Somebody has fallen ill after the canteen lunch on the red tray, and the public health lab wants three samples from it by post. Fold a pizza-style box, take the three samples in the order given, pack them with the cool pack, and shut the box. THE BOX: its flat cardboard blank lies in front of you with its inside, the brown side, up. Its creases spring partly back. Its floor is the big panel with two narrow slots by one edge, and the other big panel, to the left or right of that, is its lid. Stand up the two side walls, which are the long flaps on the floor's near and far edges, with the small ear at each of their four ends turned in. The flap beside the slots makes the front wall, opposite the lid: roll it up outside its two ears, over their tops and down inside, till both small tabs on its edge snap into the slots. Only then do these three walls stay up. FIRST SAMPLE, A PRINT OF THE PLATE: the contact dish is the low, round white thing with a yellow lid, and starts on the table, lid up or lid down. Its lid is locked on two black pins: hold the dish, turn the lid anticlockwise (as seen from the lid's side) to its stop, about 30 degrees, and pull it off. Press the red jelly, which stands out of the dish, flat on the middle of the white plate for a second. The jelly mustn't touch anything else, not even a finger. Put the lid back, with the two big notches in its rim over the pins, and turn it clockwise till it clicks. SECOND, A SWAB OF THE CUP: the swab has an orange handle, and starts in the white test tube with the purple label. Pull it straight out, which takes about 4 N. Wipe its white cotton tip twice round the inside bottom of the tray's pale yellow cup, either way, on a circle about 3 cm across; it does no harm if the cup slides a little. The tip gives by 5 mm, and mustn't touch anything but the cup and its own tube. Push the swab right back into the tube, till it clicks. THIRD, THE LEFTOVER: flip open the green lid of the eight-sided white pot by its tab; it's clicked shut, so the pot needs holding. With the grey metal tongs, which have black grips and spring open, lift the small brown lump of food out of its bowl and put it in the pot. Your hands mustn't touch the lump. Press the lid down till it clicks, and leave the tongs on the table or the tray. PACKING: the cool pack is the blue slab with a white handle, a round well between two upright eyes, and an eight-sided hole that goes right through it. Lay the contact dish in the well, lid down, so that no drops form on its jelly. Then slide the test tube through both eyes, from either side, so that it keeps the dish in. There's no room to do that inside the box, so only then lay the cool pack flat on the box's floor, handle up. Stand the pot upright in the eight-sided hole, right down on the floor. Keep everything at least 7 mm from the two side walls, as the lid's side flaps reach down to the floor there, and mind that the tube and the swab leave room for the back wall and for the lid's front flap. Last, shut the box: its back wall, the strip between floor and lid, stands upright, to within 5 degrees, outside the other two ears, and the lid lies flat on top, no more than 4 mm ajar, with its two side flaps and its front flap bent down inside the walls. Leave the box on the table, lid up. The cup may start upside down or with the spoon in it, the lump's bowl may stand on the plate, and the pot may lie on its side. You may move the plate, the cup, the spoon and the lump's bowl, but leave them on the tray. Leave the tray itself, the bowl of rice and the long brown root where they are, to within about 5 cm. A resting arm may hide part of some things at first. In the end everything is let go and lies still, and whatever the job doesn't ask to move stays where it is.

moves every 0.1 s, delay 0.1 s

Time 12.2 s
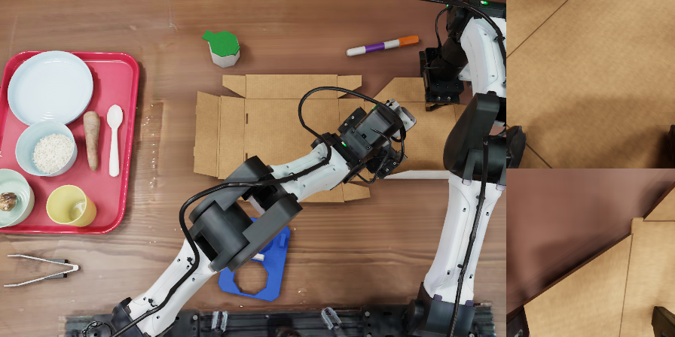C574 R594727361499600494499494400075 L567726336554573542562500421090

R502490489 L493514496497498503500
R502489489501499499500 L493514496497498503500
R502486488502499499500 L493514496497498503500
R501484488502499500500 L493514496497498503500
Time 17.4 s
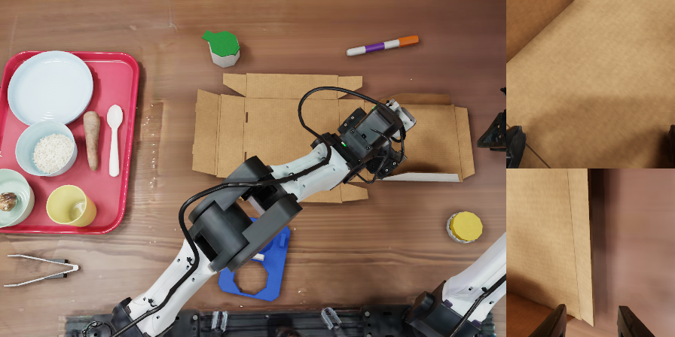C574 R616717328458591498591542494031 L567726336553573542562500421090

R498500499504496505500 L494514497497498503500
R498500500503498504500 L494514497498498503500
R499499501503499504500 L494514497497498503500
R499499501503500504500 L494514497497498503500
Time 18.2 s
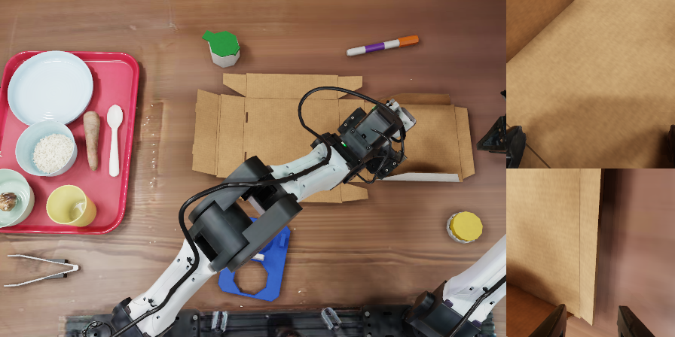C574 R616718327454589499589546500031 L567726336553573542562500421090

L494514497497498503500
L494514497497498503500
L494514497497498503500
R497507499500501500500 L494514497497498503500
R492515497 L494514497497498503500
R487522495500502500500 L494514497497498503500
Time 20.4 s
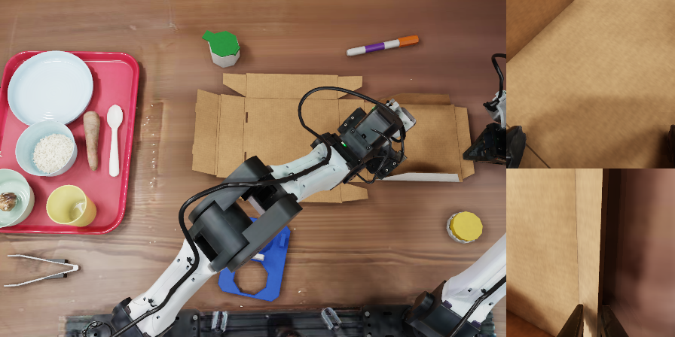C574 R610726325453588501588547497009 L567726336553573542562500421090

R495497502 L494513497498498503500
R495496502500499500493 L494513497498498503500
R494495502500500500493 L494513497498498503500
R496497501500500491500 L494514497497498503500
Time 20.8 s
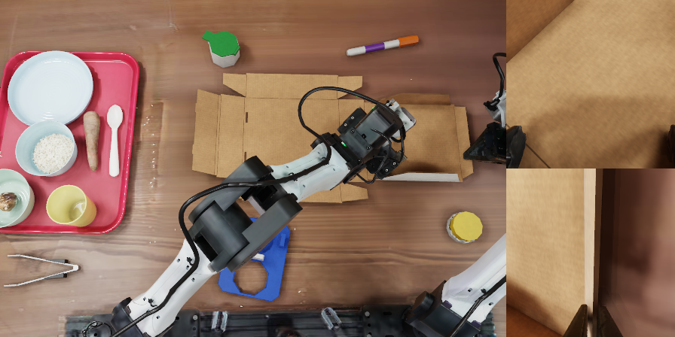C574 R609725325450587502587550498002 L567726336553573542562500421090

R498499500499500482500 L494513497498498503500
R497498499498500476500 L494513497498498503500
R497498498497500475500 L494514497498498503500
R497499499497500474499 L494514497497498503500
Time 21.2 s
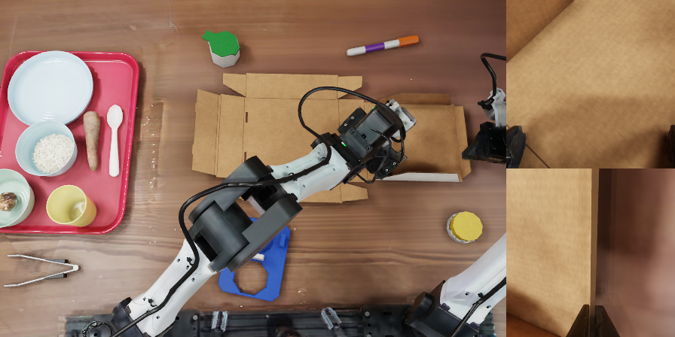C574 R608724325463593502593537497002 L567726336553573542562500421090

R497499499497501473499 L494514497497498503500
R497499499497501473499 L494513497498498503500
R497499499497501473499 L494513497498498503500
R498500498497501473499 L495513497498498503500
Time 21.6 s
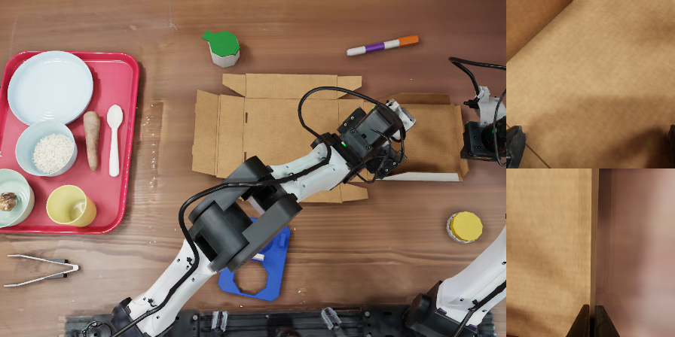C574 R608724326487599501599513498002 L566726336553574542562500422090

R498500498498502472499 L495513497498499502500
R499500497498502479499 L495505497498499502500
R500499497498502487499 L495496496497499503500
R501499497499501499499 L495487497498499502500
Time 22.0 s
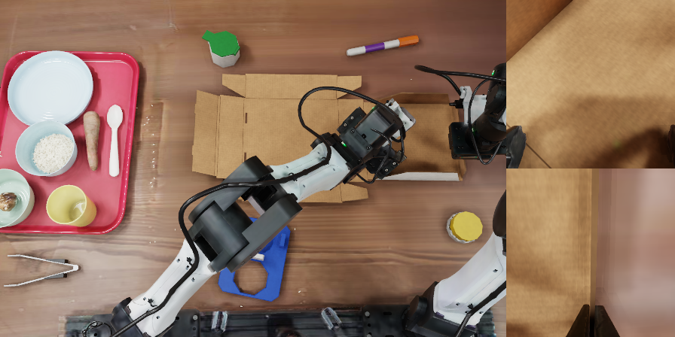C574 R607724326509600500600491498002 L566726336553574542562500422090

R501499498500501507499 L497479498
R500489499500500506521 L476468488493495498500
R499479501501500504521 L453458478487492496500
R498460506503499501527 L438448472484490493493
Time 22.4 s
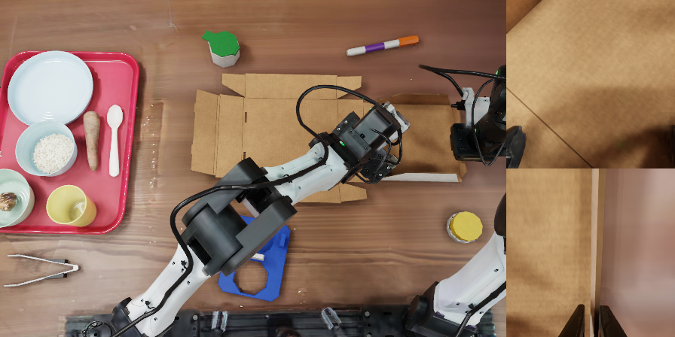C574 R606724324504600497600496497015 L558726331546581536563499423090

R498442511505500499514 L439439475483489489493
R481445518509496498511 L446429476485491485489
R464454523513493497505 L451426475486492483492
R446471521512490498508 L449433475486490482489
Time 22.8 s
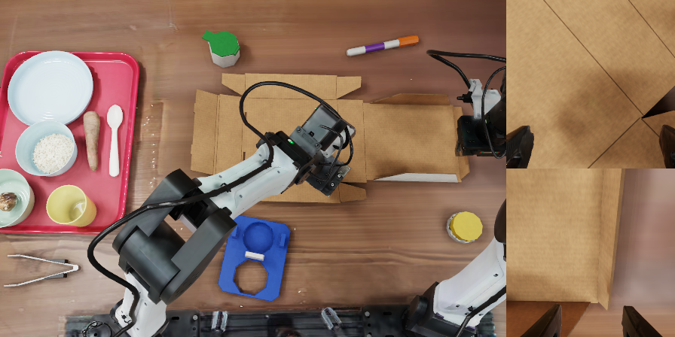C574 R603713324501600496600499499038 L531717318540589520573482434078

R437481517510491500506 L445442476485487482493
R436488511508492501508 L441455481485481482490
R437490511509493501505 L439464487486477482493
R437490511509493501508 L441471490488473482489
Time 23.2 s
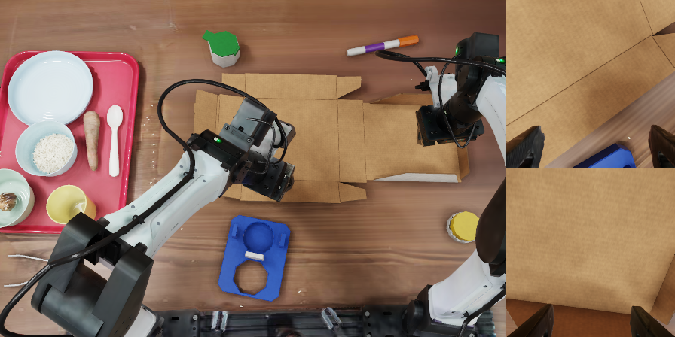C574 R583709330500600503599499514049 L506707309545589508582463456065

R437489511509494501506 L443474492490472483492
R438489511509494502508 L448480494491471482489
R438489511509494502505 L451486497492471482492
R438489512509494502508 L469512501491473481489
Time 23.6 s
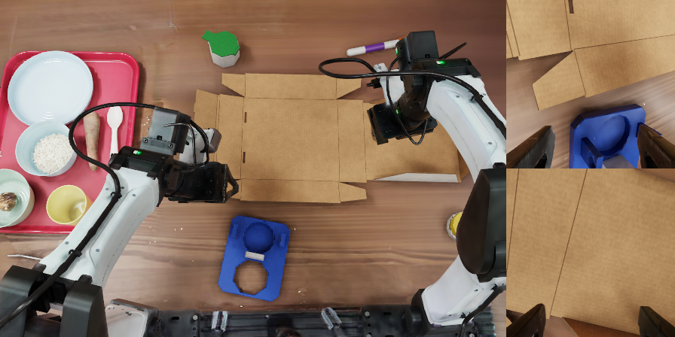C574 R563709333498600508597500526059 L482707303552585509585448495051

R437489515509494502506 L485535504492476479493
R437492518510493503508 L499525506495485484490
R437498518509493502505 L504506503497492489493
R455518513506496501507 L506486514505497493500
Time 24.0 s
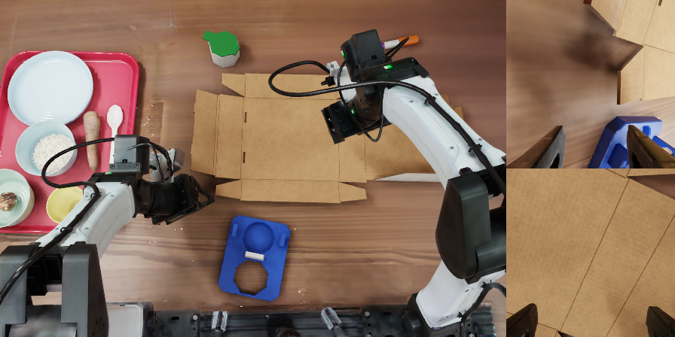C574 R542709336494599514593501537069 L474719299561579511575439524038

R470536511505499501505 L505484517507498495500
R488529505503502500508 L503485516507499496500
R499518496499503498506 L503486516508499497500
R499504497 L502487515507499498500
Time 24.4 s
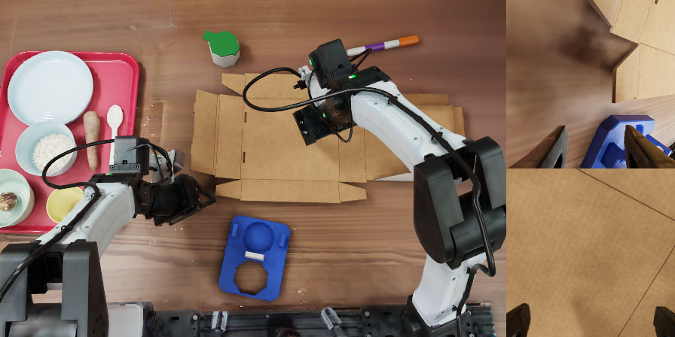C574 R533718339491598518592501540079 L475719300563577511573436525036

R497499500 L501488512506499498500
R497499500 L501490510505500499500
R497499500 L500492509504500500500
R498499500 L500495506
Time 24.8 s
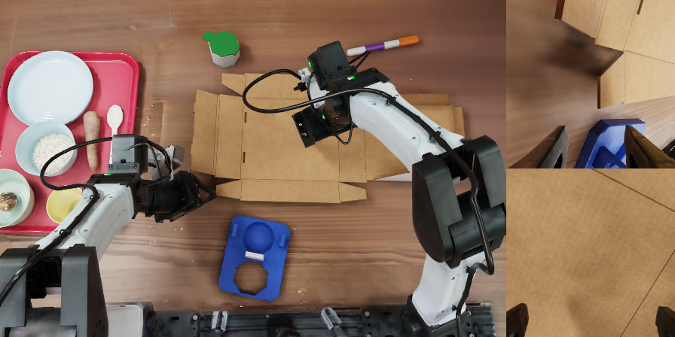C574 R533718339491598517592501539080 L476717302565575515571434523036

L500497504
L500499502
R502498500
R501498501
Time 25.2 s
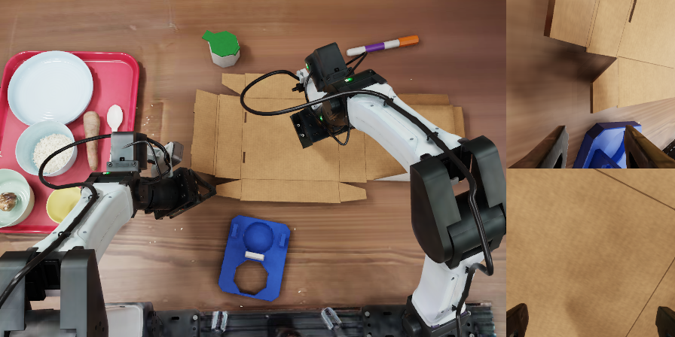C574 R532719339492598518592501538080 L476716303565575516571433522036

R500497501
R500497501
R499497501
R499497501
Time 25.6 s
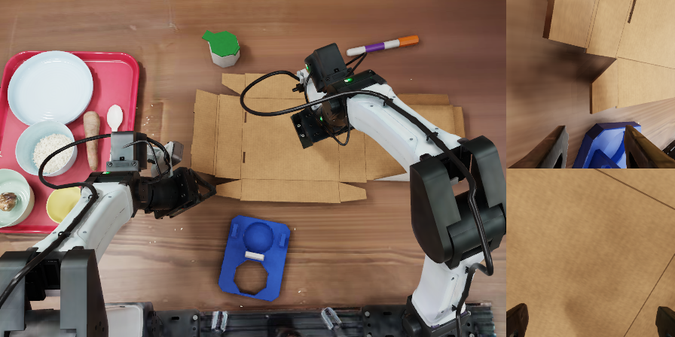C574 R532719339492598518592500538080 L476716303564575516571433522036

R499497501
R500497501
R500497501
R500498501
R500498501
R500498501
R500498501
R500498501
R500498501
R500498501
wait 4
R499508500
R498516500
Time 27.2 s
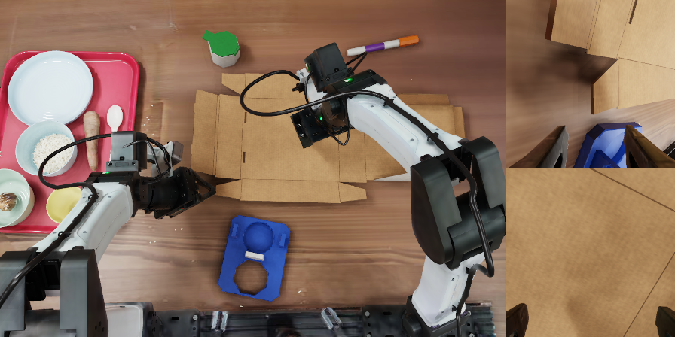C574 R532718339492598519592500538080 L476716303564575517572434522036

R499524497 L504504503
R500531493497499499500 L508508506
R501531492496499498500 L507509503
R501530490494499497500 L505509497496500500500
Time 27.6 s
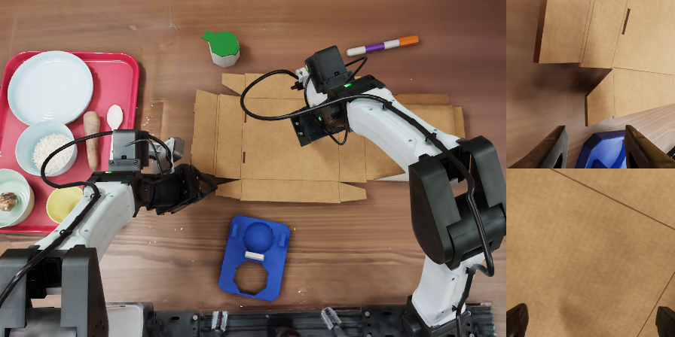C574 R531720341490596524592500538080 L477716306564574519571433520036

R502529490494499497500 L505509497496500500500
R501528491494499498500 L508512498497501500500
R501525490494499498500 L509515497497501500500
R502523490494499497500 L510516496496500500500
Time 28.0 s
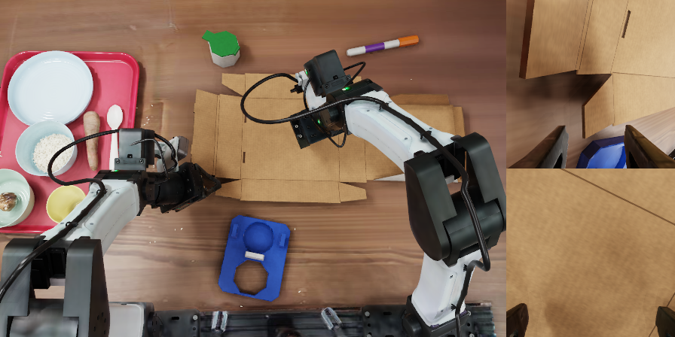C574 R531723341490597524592500538080 L478717307564574519571433519036

R501521490494499498500 L510517493495500500500
R501520491495499498500 L509520490494500500500
R501520491494499498500 L506518488493500500500
R501520491494499498500 L503516485493500500500
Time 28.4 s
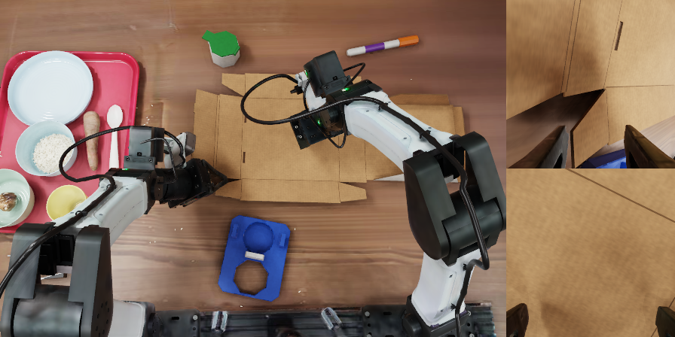C574 R531724341490597523592500538080 L481719310565573521571432518036

R501516492495499498500 L502512485493500501500
R500509494497499499500 L503510485494500501500
R500507495 L503508486494500501478
R500507495 L502506487494500500478
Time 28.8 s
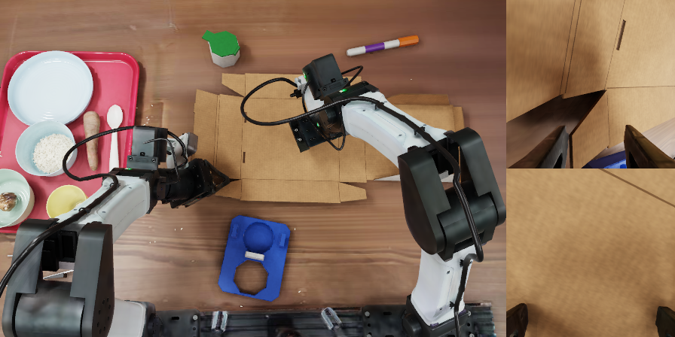C574 R532727340491597521592500538080 L482720310565574520571432519031

R500507495 L504502489494500500482
R500507495 L506497491493501500492
R500507495 L508493495494501500491
R500507495 L509490499495501500495
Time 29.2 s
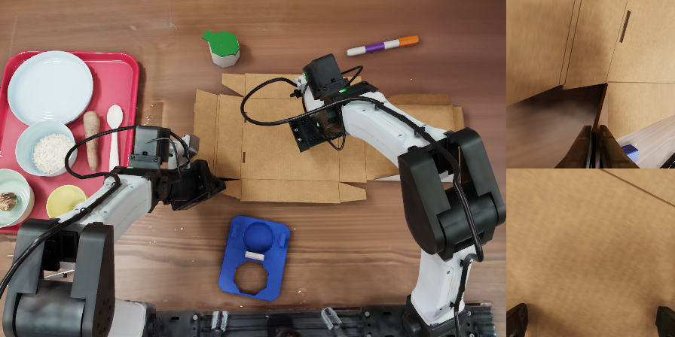C574 R531727340491597521592500538080 L484718309566574516571432522003

R500507495 L507493500491502506500
R500507495 L506494503486503510500
R502507495 L507494507484505512500
R503508496498500498500 L507495508484507512499
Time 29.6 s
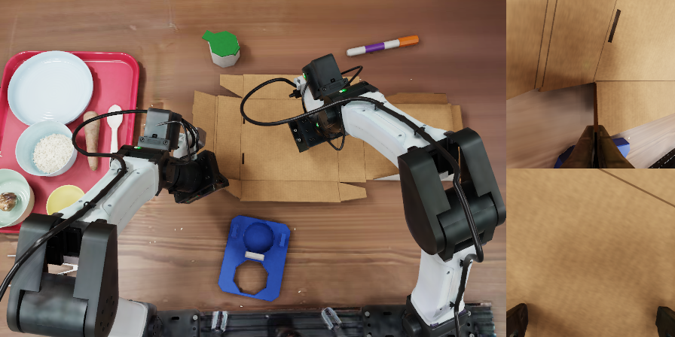C574 R531726340490597521592501539080 L485716309559581506577442527002

R503508496498500498500 L507496508485508512499
R503508496498500498500 L507496509485509512499
R503508496498500498500 L508497509485510511499
R503508495498500498500 L508498510485511511499
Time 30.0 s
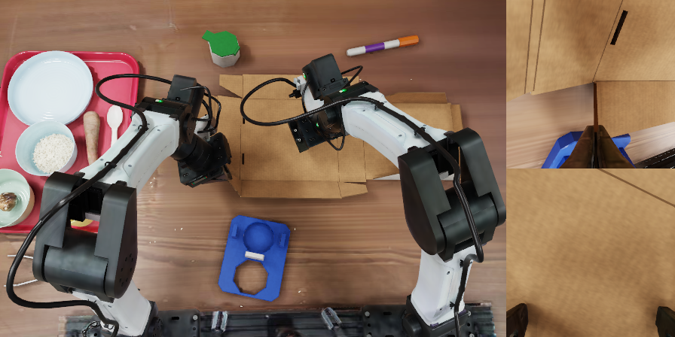C574 R531726340490597521592501539080 L487714313543588482588463530002

R503508495498500498500 L508499510485512510499
R503508495498500497500 L508499510485512510499
R503509495498500497500 L506500507491509505499
R503509495498500497500 L504501504497505502499
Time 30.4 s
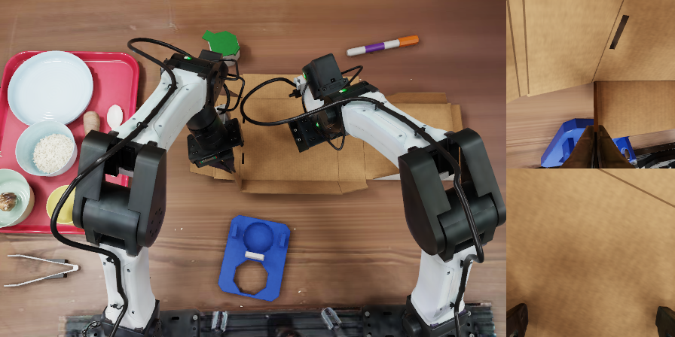C574 R531726340490597521592501539080 L488714315530588464594478525002

R503509495498500498500 L503501500
R503509495497500498500 L503501499
R503509494497500498500 L501496501498501499521
R503508495497500498500 L499491503498501499521
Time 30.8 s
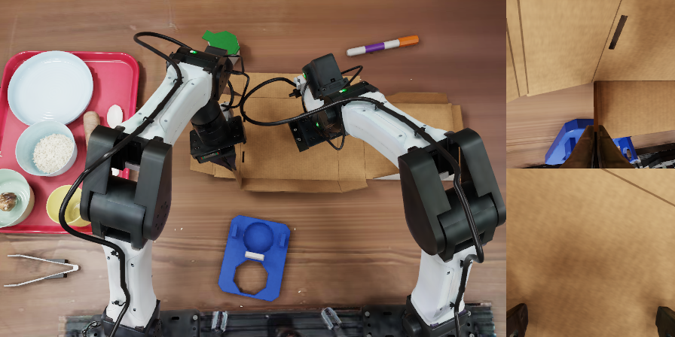C574 R531726340490597521592501539080 L488713316528588462595479523005

R502507495 L496482506499501499522
R502506496 L492479506498501499508
R502506496 L479485510501500495500
R502506496 L467493514505498491500
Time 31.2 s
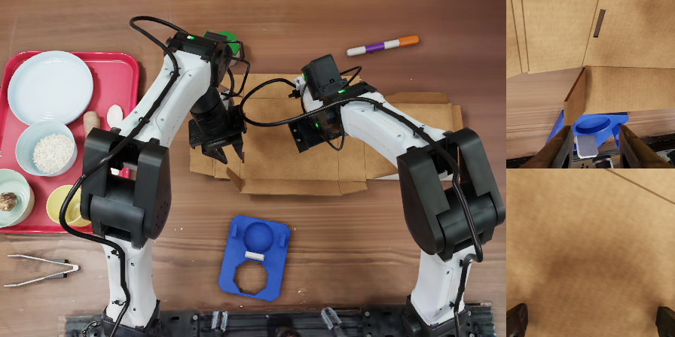C574 R531727340491597521592500539080 L488706319529589464595478522029

R502506496 L465498510505498490500
R502506496 L467496510508497489500
R502506496 L469493510510497487500
R502506496 L479491506508498489500
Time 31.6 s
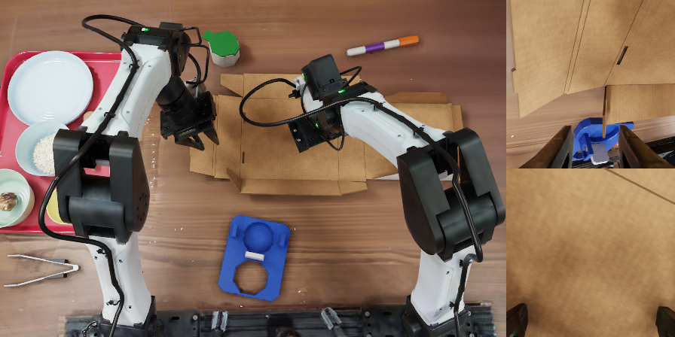C574 R531727340491597521592500539080 L476706326538588473591469526029

R502506496 L483493513510498488500
R502506496 L487496520512498488500
R502506496 L493496515509499489500
R502506496 L495497519509501490500
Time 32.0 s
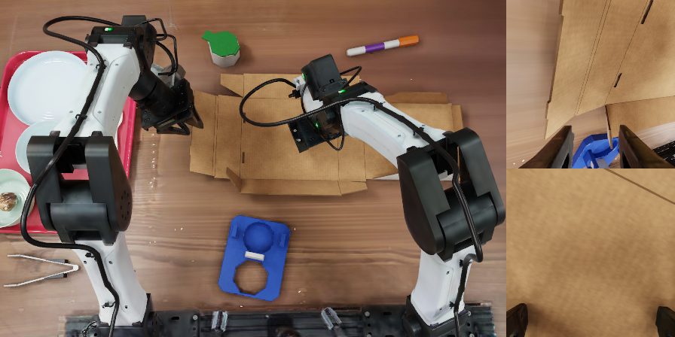C574 R531727340491597521592500539080 L469704334547587486587457525029

R502506496 L499499529512503490500
R502506496 L501501533513503490500
R502506496 L500507534511505490500
R502506496 L500509535511506490500
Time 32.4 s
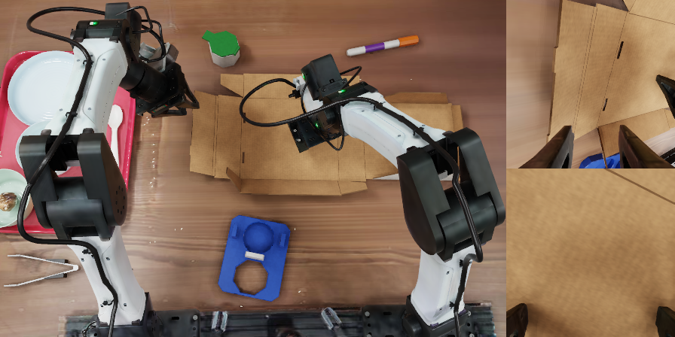C574 R531727340491597521592500539080 L468702344553585499583448517029

R502506496 L501508532511506491500
R502506496 L503510531512509491500
R502506496 L505512533514511491500
R502506496 L509520532516513490500
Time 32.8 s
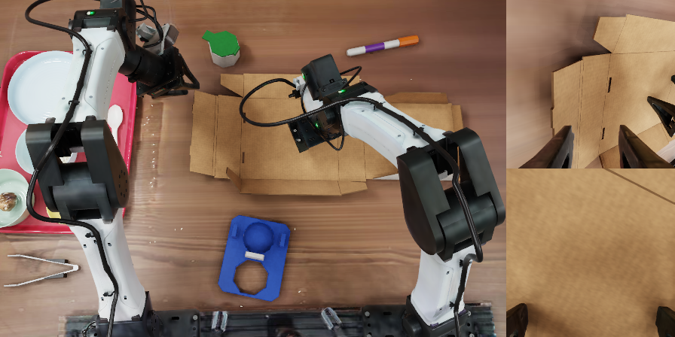C574 R531727340491597521592500539080 L468703356559581507580441505029

R502506496 L512524524514512491500
R502506496 L511522514510510492500
R502507496 L512519507508509493500
R502506496 L513517504507507494500
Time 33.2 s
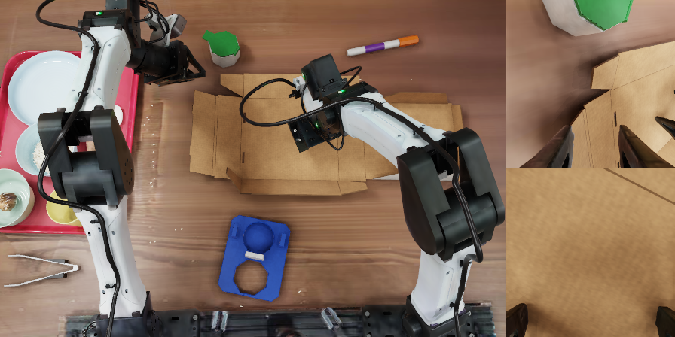C574 R531727340491597521592500539080 L470709365564575513577437487029

R502506496 L512518501505506494500
R502506496 L513522494501505495500
R502506497 L513525490499505495500
R502506496 L513525489498505495500
